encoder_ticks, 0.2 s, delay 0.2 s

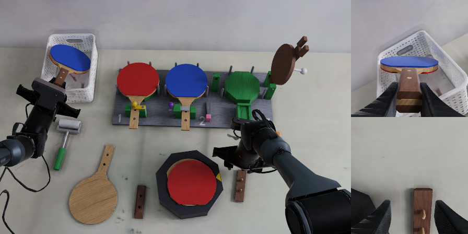R joints 16 108 -63 1 50 24, 320 -212 50, 1 1 -100, -16 -99 -1, 45. L joints 1 113 -49 4 -39 26, 503 300 141, 95 -3 -30, -17 -88 -45, 24. Camera -2 -50 946, 46 2 -89, 4 -100 0
2229,3280,1334,2061,2612,2323,45,2062,3338,1487,2099,1601,2340,24

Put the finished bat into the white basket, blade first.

2213,3273,1365,2055,2595,2305,46,2067,3361,1493,2103,1573,2340,0
